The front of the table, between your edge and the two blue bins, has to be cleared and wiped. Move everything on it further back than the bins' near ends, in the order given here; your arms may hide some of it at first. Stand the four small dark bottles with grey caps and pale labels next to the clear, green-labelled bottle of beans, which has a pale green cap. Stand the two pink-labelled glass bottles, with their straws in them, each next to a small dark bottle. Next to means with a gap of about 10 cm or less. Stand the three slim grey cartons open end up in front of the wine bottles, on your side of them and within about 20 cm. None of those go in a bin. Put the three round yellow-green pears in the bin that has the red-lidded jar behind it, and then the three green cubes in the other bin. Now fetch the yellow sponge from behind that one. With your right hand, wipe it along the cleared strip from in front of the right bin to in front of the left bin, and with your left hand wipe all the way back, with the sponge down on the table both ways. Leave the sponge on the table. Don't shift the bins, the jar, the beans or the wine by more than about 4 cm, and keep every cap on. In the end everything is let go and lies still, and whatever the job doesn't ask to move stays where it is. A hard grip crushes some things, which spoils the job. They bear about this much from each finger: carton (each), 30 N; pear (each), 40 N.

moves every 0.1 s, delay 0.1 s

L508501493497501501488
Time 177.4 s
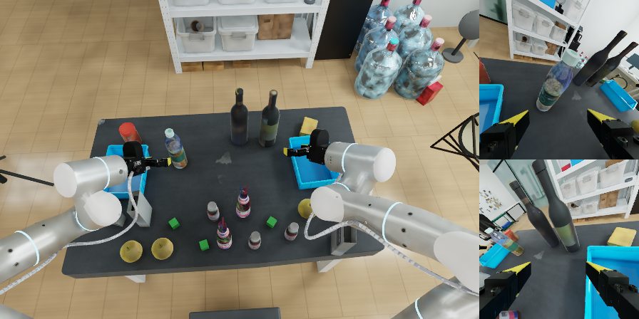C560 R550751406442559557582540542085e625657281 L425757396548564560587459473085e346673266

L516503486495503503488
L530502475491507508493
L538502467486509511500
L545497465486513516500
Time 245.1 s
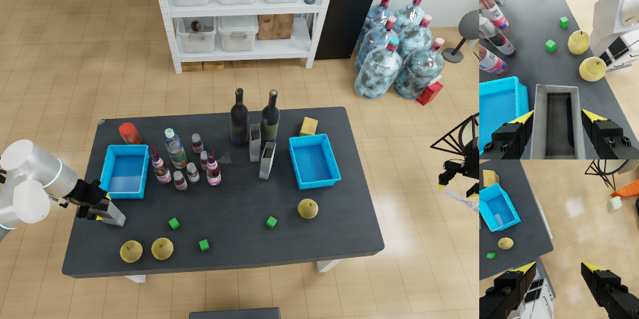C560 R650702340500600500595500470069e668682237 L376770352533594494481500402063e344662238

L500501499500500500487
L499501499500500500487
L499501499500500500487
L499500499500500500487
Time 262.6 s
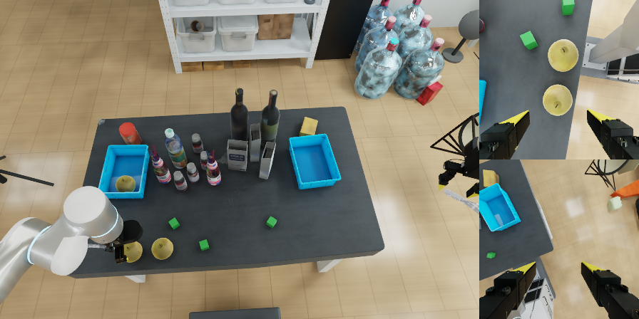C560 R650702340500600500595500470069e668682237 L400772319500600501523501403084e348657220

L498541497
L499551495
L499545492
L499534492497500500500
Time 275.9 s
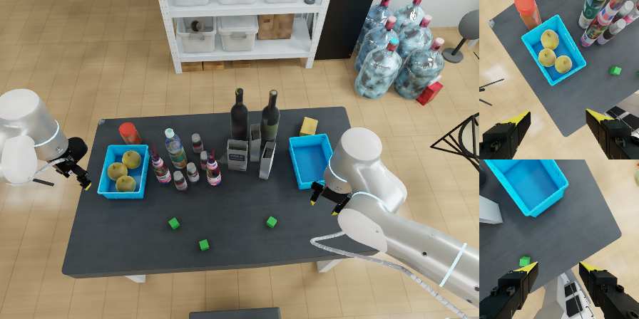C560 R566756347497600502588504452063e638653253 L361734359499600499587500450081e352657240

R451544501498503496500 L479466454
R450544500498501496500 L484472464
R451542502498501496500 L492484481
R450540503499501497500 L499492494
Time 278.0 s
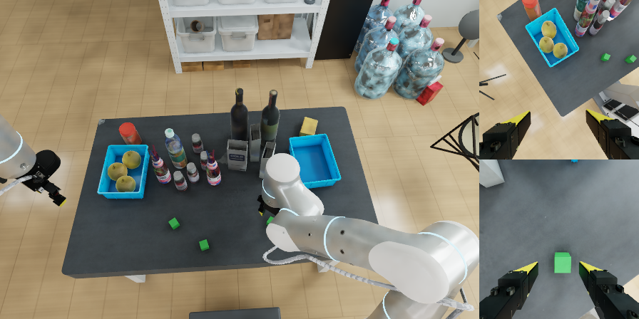C560 R530792350499600501583502444063e588645281 L355724344499600500587501450081e349656223

R504514498499500499492
R504507499499500499492
R502502500500500499484
R501500500500500500484
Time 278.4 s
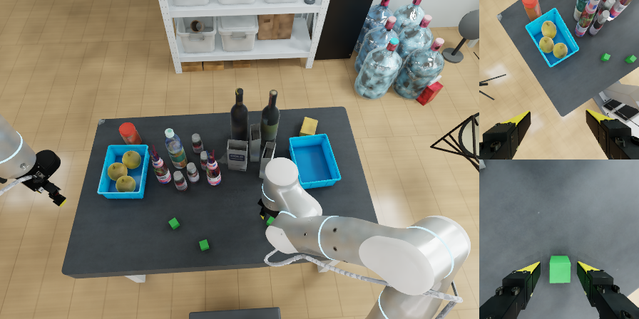C560 R531797349500600500582500443050e585647284 L355724344499600500587501450081e349656223

R501500500500500500484
R501500501500500500484
R501500501500500500484
R501500500500500500484
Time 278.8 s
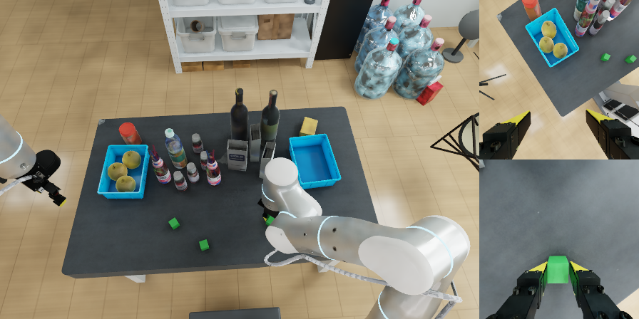C560 R531797349500600500583500444030e585647284 L355724344499600500587501450081e349656223

R501500500500500500484
R501500500500500500492
R502490502500499500492
R503479503500499500492
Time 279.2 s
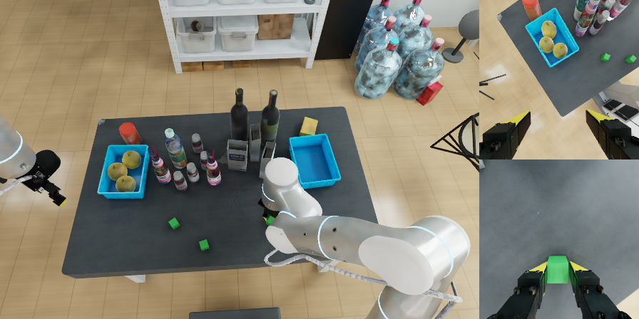C560 R532797349501600499583499444030e587646283 L355724344499600500587501450081e349656223

R513467516501496501490
R523461528502492501490
R533460539502491502490
R538462543501490502490
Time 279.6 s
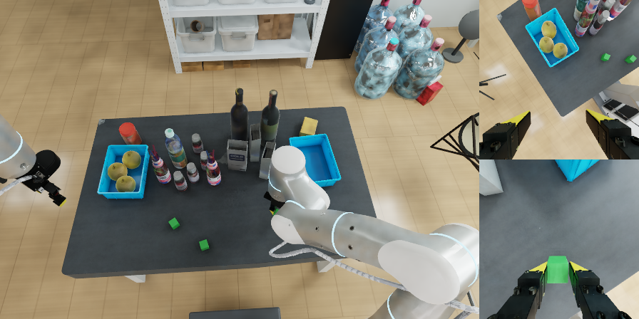C560 R540784357501600499590498456030e596645280 L355724344499600500587501450081e349656223

R542466546501491501490
R543468547502490501490
R544471547502488501490
R546474547501488501490
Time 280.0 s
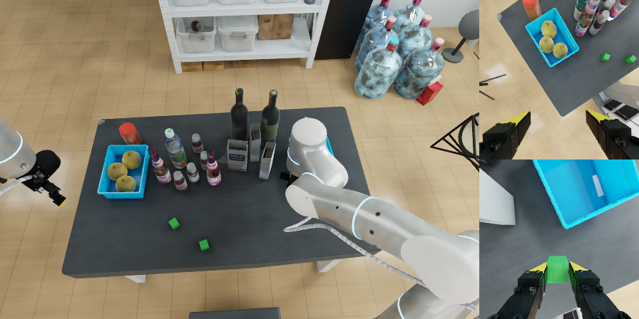C560 R557772374501600499597499475030e605648280 L355724344499600500587501450081e349656223

R547483548501489501490
R546490548501490501490
R540510541501491500490
R534526535501491500490
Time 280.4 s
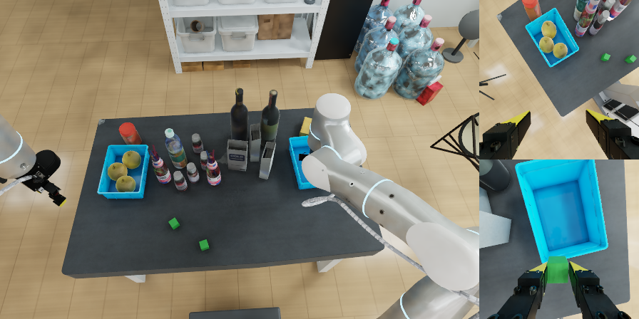C560 R574769392500600501600500493030e608653286 L355724344499600500587501450081e349656223

R523547521499491500490
R515558513499492500490
R506555503498495499490
R501546497498498499490
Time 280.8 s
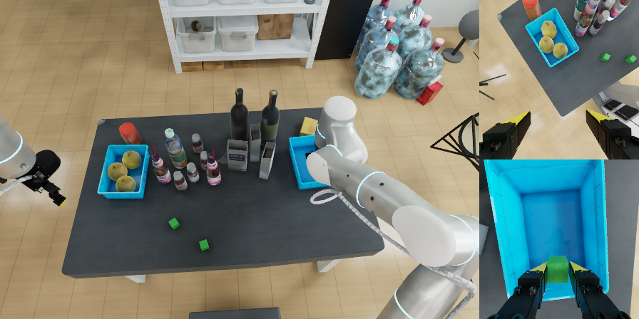C560 R581787399499600501600500504030e606659295 L355724344499600500587501450081e349656223

R498531497
R498522497
R498511499
R498505499
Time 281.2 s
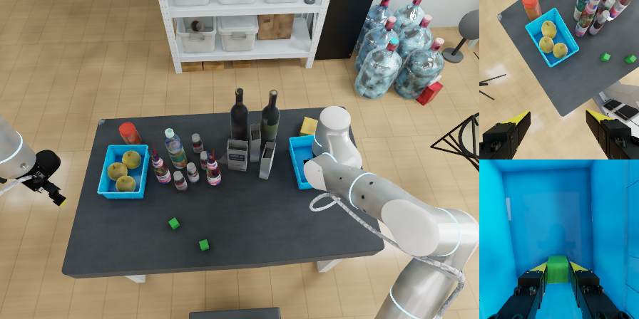C560 R581796399500600500600500504030e605663299 L355724344499600500587501450081e349656223

R497501500
R497501500
R498501500
hold
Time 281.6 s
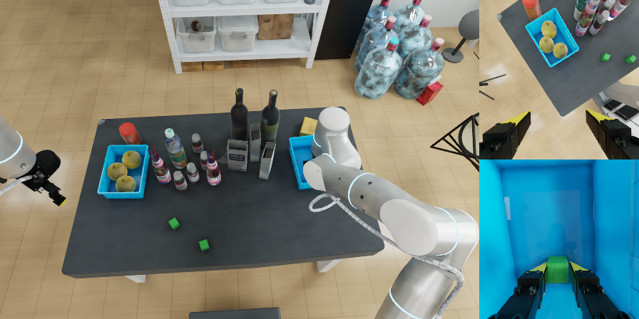C560 R581796399500600500600500505030e604663300 L355724344499600500587501450081e349656223

hold
hold
R499499500500500500522
R500499500500500500522
R500488500500500500514
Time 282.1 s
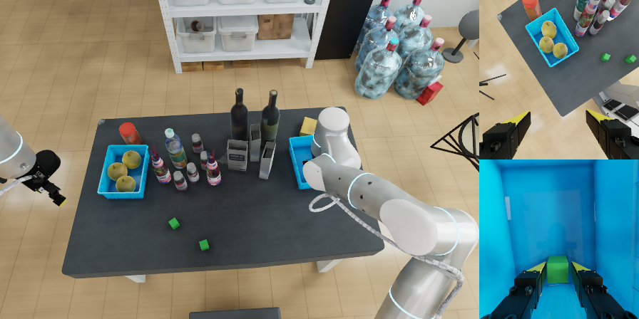C560 R581796399500600500600500505048e604663299 L355724344499600500587501450081e349656223

R500478500
R496458501501499500500
R492444499
R477442494502498501500
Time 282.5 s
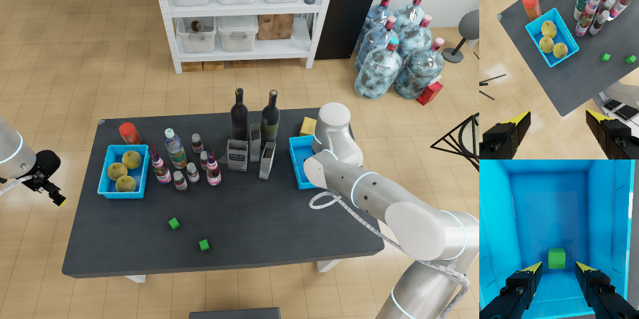C560 R580785396502600498600498506050e605659295 L355724344499600500587501450081e349656223

R465447487503497502500
R450465476502496501500
R443480469501495501500
R440495464500494500500
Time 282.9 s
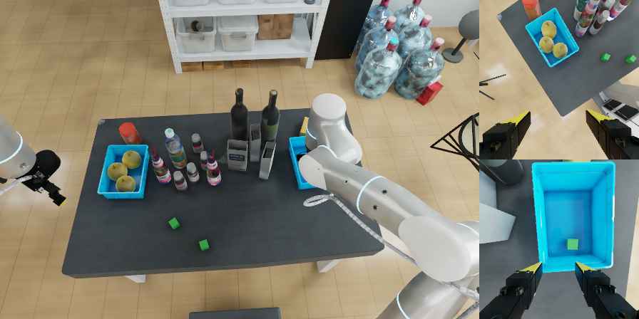C560 R564770388500600500600500510050e605652286 L355724344499600500587501450081e349656223

R440502464500495500500
R441506463499495500500
R440508463499494500500
R440508464500494500512
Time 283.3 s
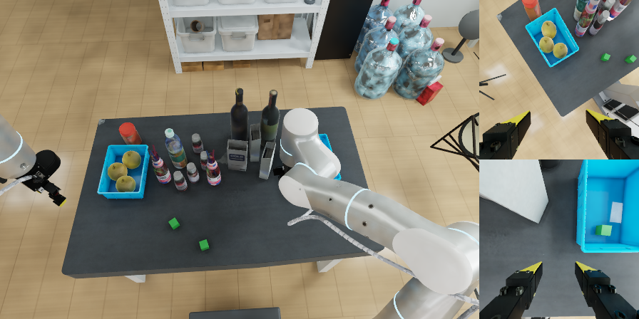C560 R542772375500600500599500515050e599648283 L355724344499600500587501450081e349656223

R441507463500494499512
R441507463499494499507
R440507464499494500500
R440508464500494500500
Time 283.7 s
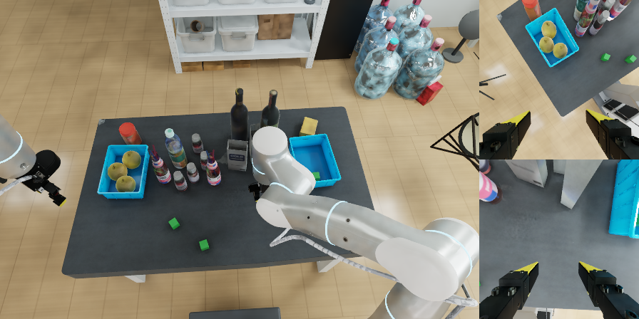C560 R520775360499600500598501521062e589646282 L355724344499600500587501450081e349656223

R441508464500494499500
R441508463500494499500
R440507464500495500500
R440507465500495500500
